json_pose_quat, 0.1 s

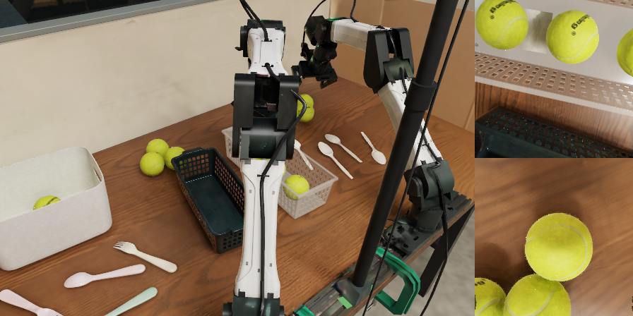R 545 -448 112, 38 -15 -91, -44 -90 -3, 92. L 355 -70 184, 11 -16 -98, -99 -12 -9, 91. Camera -193 437 655, 63 -49 -60, -61 -79 1
{"right": {"position": [0.545, -0.448, 0.112], "rotation": [0.030, 0.952, -0.222, 0.206], "gripper": 0.092}, "left": {"position": [0.355, -0.070, 0.184], "rotation": [0.022, 0.741, -0.665, 0.094], "gripper": 0.091}}

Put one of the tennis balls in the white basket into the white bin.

{"right": {"rotation": [0.030, 0.952, -0.222, 0.207]}, "left": {"position": [0.349, -0.105, 0.135], "rotation": [0.035, 0.703, -0.707, 0.070], "gripper": 0.092}}
